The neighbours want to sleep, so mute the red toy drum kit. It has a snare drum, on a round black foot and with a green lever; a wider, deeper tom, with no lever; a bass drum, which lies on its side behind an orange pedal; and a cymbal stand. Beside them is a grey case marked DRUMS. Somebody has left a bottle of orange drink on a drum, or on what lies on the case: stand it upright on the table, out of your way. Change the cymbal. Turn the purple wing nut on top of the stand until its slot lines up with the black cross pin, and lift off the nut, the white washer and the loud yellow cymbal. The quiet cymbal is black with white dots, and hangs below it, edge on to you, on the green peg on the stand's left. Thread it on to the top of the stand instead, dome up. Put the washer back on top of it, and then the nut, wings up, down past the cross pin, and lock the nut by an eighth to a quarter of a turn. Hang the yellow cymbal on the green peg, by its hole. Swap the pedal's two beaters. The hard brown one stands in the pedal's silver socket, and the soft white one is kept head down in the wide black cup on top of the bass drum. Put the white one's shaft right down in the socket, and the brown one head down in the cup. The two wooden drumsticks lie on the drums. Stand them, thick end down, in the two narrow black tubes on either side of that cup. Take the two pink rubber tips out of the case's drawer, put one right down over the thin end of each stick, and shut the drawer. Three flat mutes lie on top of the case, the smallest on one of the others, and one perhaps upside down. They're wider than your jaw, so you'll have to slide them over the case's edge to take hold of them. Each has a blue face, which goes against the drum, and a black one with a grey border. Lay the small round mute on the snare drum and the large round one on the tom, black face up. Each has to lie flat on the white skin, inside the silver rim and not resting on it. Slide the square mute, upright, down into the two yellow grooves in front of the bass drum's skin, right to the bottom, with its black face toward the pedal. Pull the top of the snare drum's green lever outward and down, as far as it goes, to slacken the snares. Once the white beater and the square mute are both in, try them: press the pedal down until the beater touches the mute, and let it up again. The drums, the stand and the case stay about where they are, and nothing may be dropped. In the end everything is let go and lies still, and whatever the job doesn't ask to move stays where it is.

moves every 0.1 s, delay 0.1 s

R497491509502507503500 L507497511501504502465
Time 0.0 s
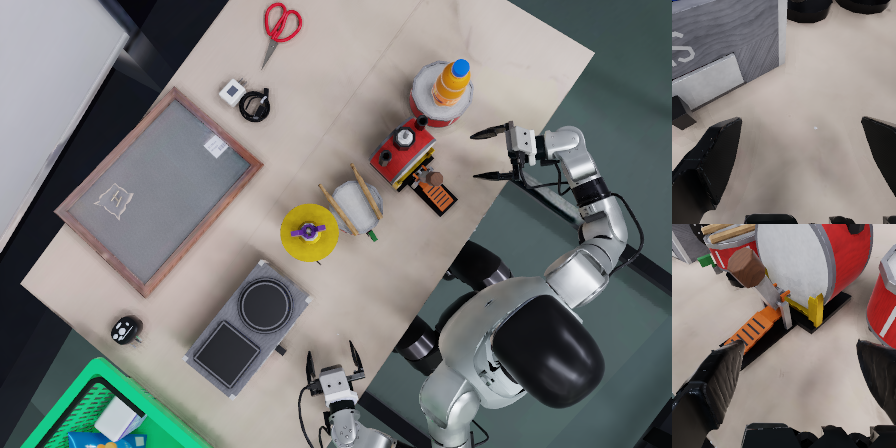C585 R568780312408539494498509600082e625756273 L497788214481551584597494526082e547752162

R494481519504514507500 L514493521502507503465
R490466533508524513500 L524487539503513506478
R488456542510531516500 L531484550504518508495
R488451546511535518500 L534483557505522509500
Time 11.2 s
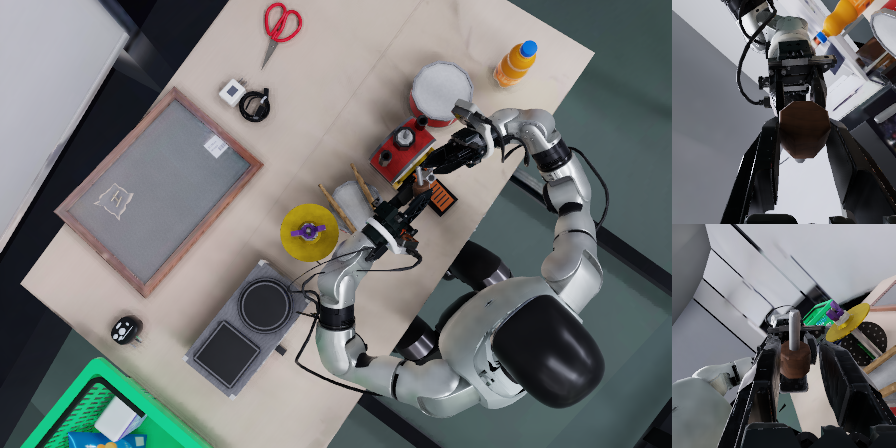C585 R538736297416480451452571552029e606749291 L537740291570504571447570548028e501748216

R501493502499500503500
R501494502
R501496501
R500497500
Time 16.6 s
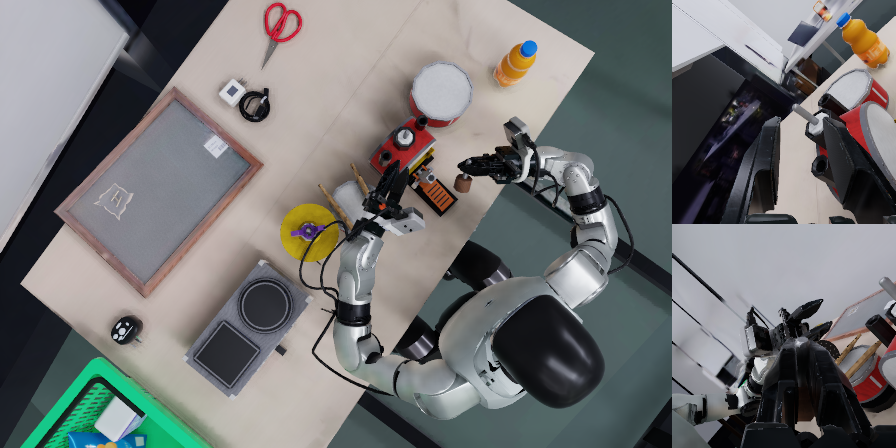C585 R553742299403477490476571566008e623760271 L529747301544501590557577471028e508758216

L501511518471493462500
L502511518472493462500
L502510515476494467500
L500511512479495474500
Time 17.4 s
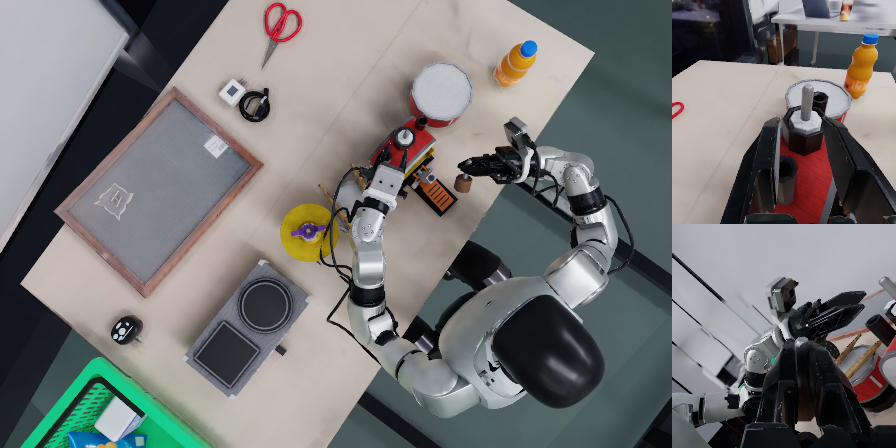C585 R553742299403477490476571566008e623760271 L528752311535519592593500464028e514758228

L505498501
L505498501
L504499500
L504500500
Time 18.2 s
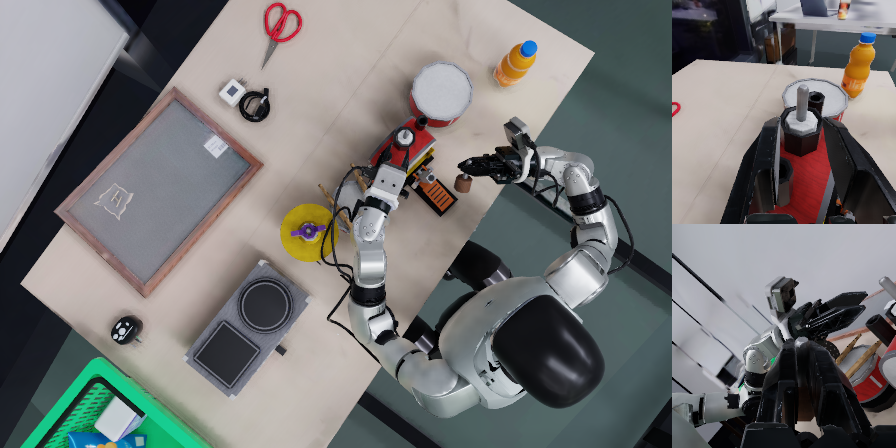C585 R553742299403477490476571566008e623760271 L529752311536520591593500463028e515758229

hold
L503500506501501499500
L507501513502502499500
L507503517
L505505518501501500500
L504506516
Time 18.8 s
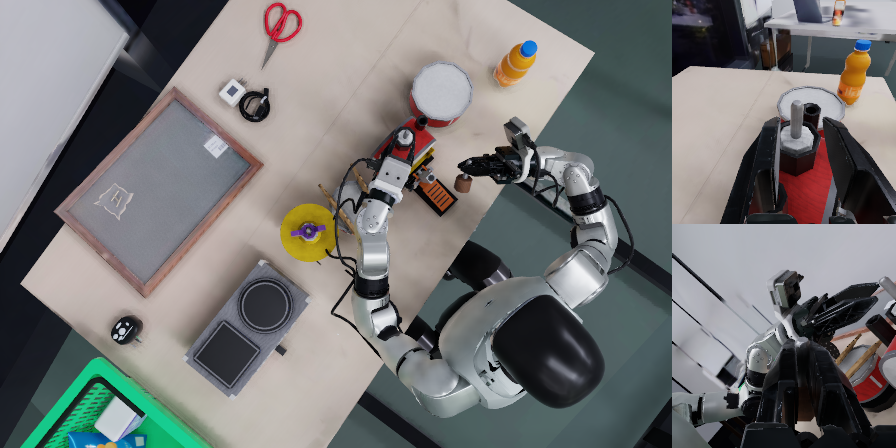C585 R553742299403477490476571566008e623760271 L532751315538517591592500461028e516757231

L504506515
L502505509
L500503504
L499501501
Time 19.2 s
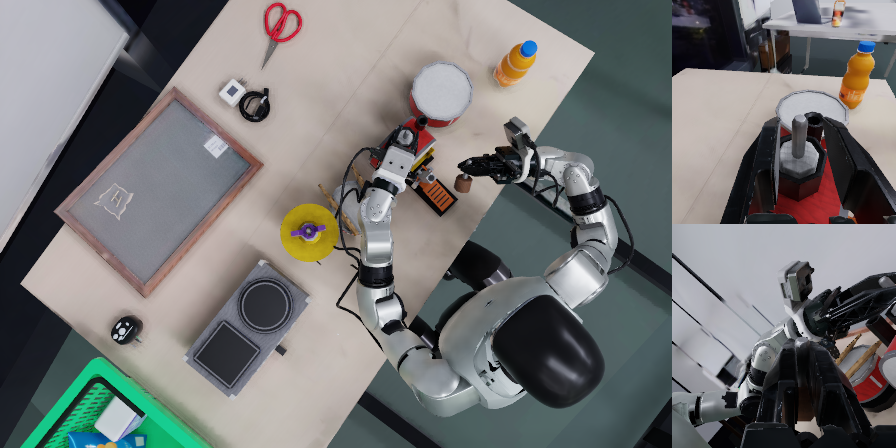C585 R553742299403477490476571566008e623760271 L534753319539516591592500460028e518755235

hold
L499501501500500500472
L499501501500500500472
L499500500500500500485
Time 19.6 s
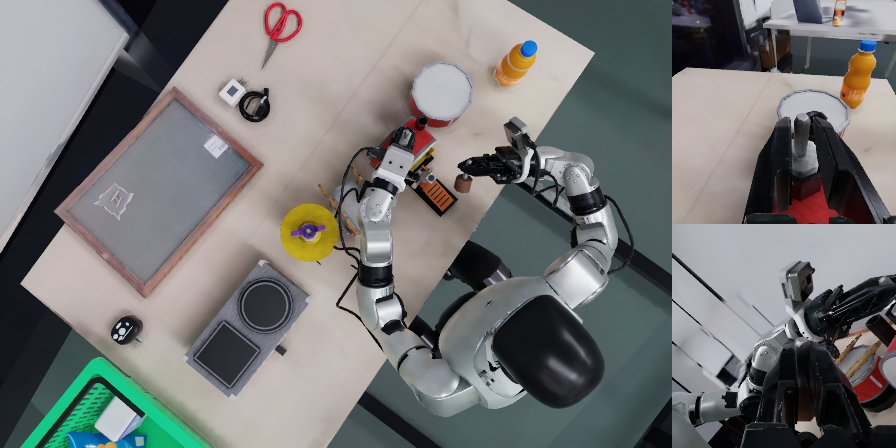C585 R554742299403477490476571566008e623760271 L534753320539516591592500461012e518755235

L500500500500500500492
L500500500500500500492
L500500500500500500492
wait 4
L500492500
L500485500
L500478500
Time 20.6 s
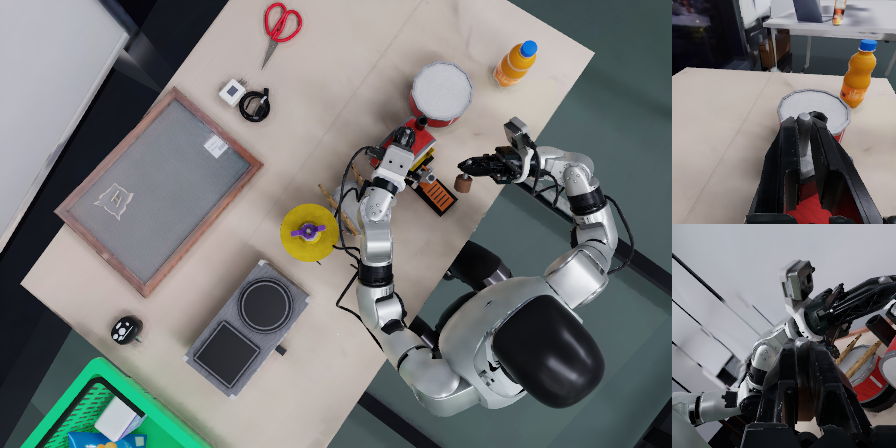C585 R554742299403477490476571566008e623760271 L534752320539517590592500460009e518755235

L499475500
R491496505509503498493 L499476499
R483492509517506496493 L498478499
R468490520530511492493 L499486499
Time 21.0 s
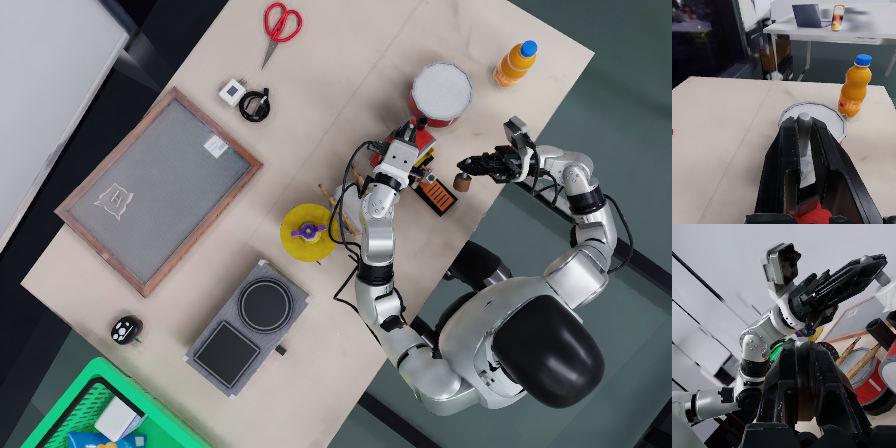C585 R552740300403478490477568570008e622759272 L534744320539517591592501460009e517751237

R458491528538514490493 L498494499
R452501535543513488493 L491498492
R451512537544512486493 L484498485
R460522533537509486493 L473499474
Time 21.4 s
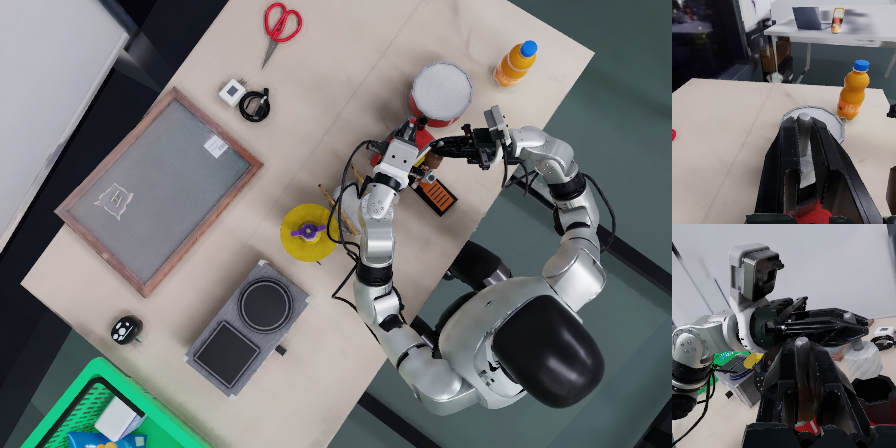C585 R537736308401489496492532594008e613758281 L532741319539517591592501461009e515750237

R470524526531506488493 L468499466
R484517515519504492493 L471497468
R493508507510502496493 L479496474
R497502502504501499493 L489496485
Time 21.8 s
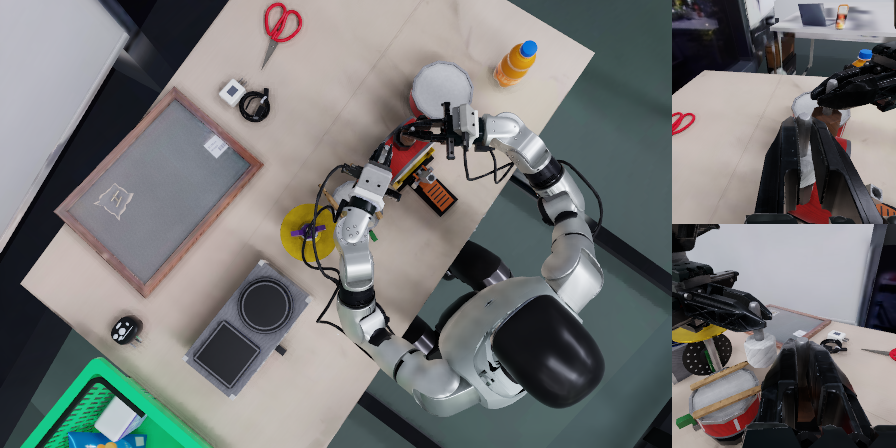C585 R527743315400502501501501600008e606756286 L522742308538518591592501461009e510752229

R498500502 L494498493
R499499502 L498499498
R499498502 L497500499
R499498501 L497500499
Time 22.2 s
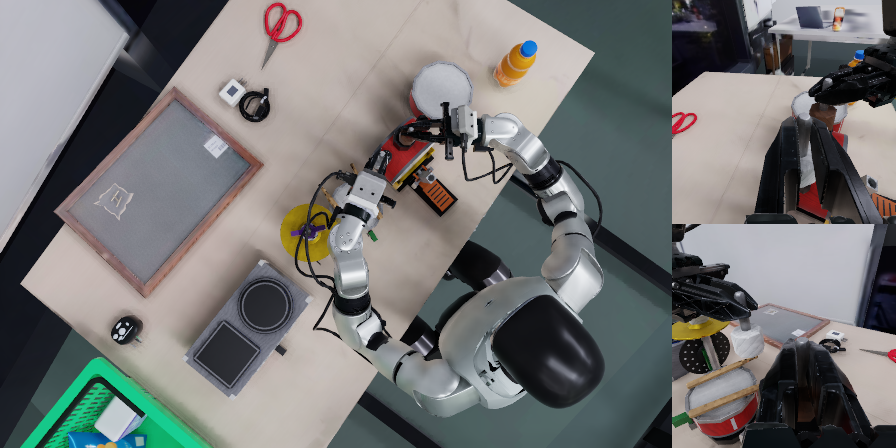C585 R527744316400502501501500600008e606756286 L520741306539517591592501460009e508752227

L496500499
L497501499
L498501499
hold
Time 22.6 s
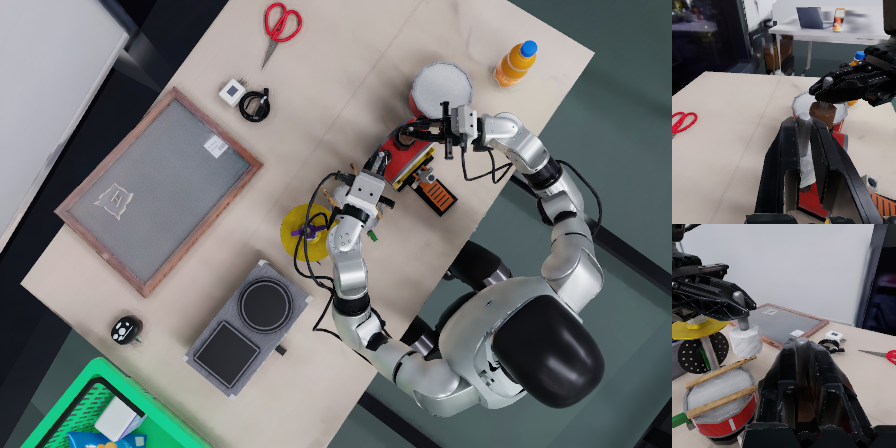C585 R527744316400502501501499600008e605756287 L520741306539516591592500460009e508752227

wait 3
R500503501500501500493
R501505503500502501493
R501504503
R501503502
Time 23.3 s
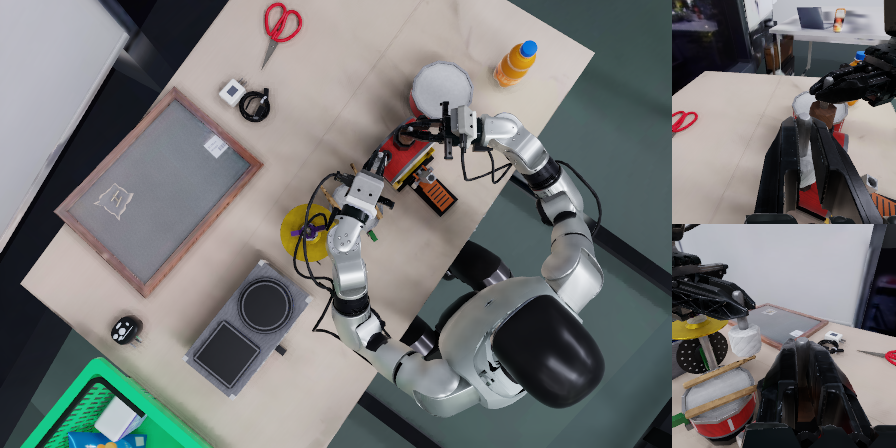C585 R527744316400501502502498600008e605756286 L520741306539516591592500461009e508752226

R501506501
R501509501
R500512501
R500513500
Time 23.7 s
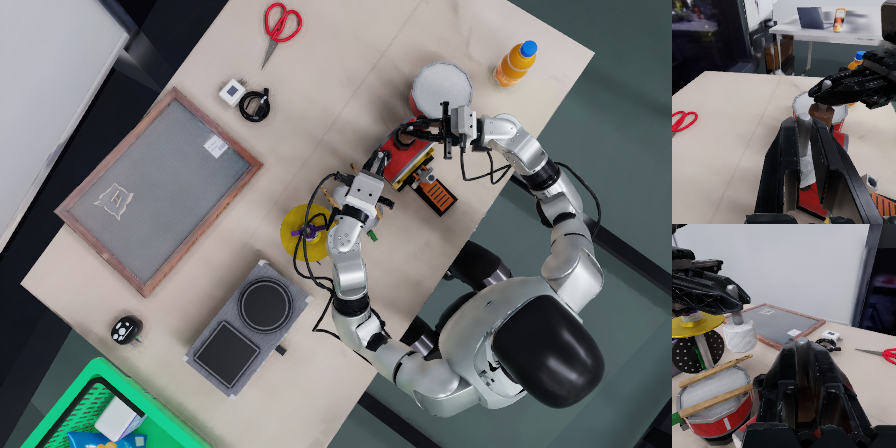C585 R527745317400501503503498600008e605757286 L520741306539516591592500461009e508752226

R500517500
R500520500
R500515500
R501508500
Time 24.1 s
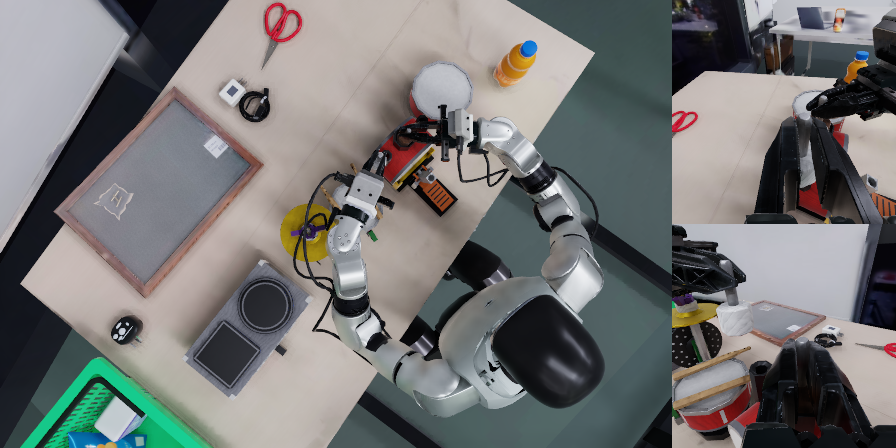C585 R527750317400501503503499600008e605759284 L520741306539516591592500461009e508752226

R501503499
R500502499
R500502499
R500502499
hold
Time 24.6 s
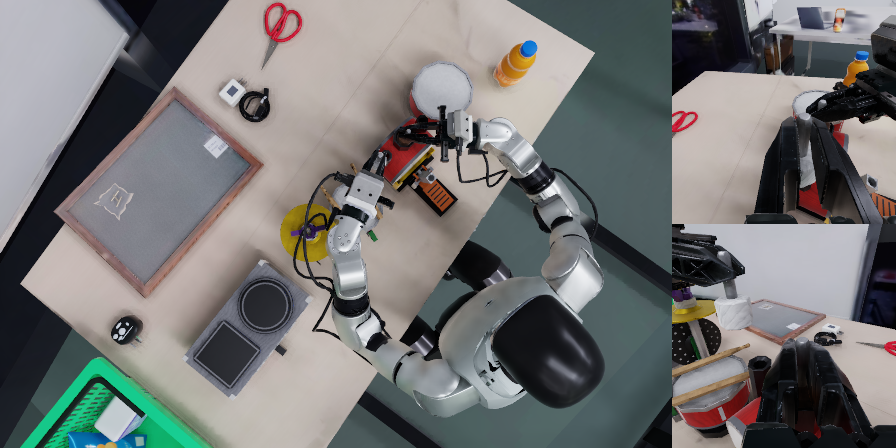C585 R527752317400501503503498600008e605759284 L520741306539516591592500461009e508752226

hold
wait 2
R500500500500500500516 L504500498504500509492
R500500500500500500516 L507501495509501519492
R509500500500500500512 L513500492517503534492
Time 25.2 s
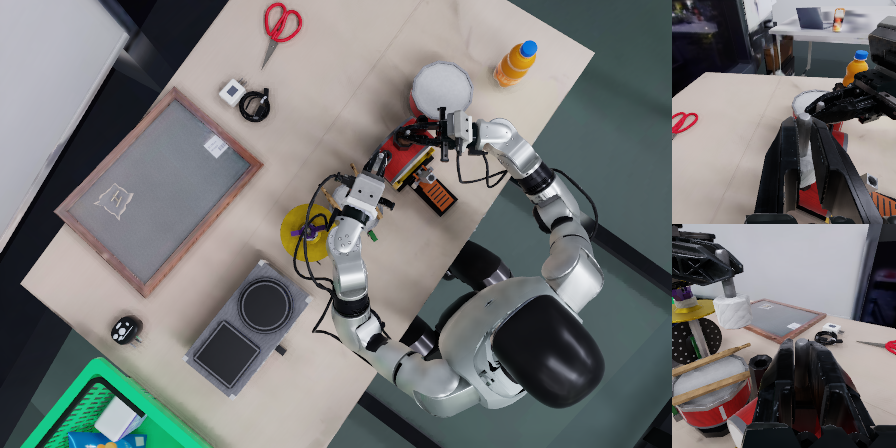C585 R527752317400501503503499600011e605759284 L520741305539516591592501460009e508753226

R519500499 L516499491522505544492
R527492491494495496525 L521497489526508549492
R530481482488489494524 L522496489526510550492
R523471472478481490512 L522496489527512549492
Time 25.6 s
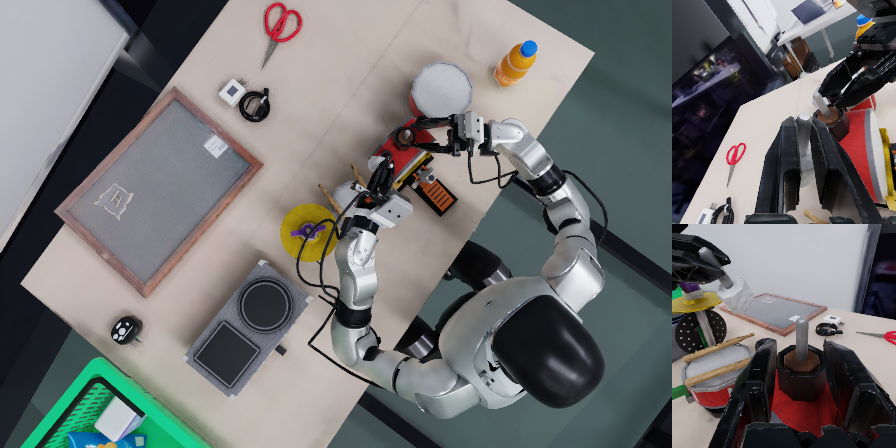C585 R532753316400504503503500600034e609759282 L523742302536513592578550462009e506755219

R515465466471475488500 L520497490526513549492
R507461464467472487500 L518499490526514548492
R504463465464472487500 L516501490525514548492
R502473470467477489500 L515500489526516548492
